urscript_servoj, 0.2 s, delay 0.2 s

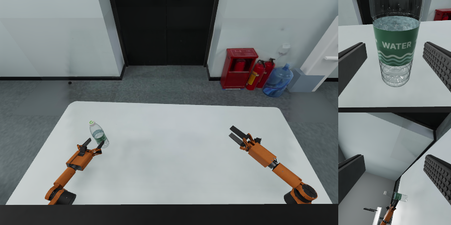R joints 87 -70 -87 -84 118 44 -31, 472 -276 292, 79 62 0, 21 -26 -94, 73. L joints -72 -80 99 -85 11 -8 -17, 548 414 92, 94 -19 -28, -20 -98 0, 72. Torso joints 22. Base. Camera 56 0 889, 66 0 -75, 0 -100 0
servoj([1.5195, -1.2229, -1.5107, -1.4601, 2.0674, 0.7685, -0.5345]) # right
rq_move(0) # right
servoj([-1.2607, -1.3979, 1.7327, -1.4766, 0.1899, -0.1473, -0.3025]) # left
rq_move(1) # left
set_torso([0.022])
set_base([0.000, 0.000, 0.0000])

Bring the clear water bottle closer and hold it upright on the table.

servoj([-1.3153, -1.4079, 1.7438, -1.4334, 0.1899, -0.1364, -0.3003]) # left
set_base([0.000, 0.000, -0.0001])
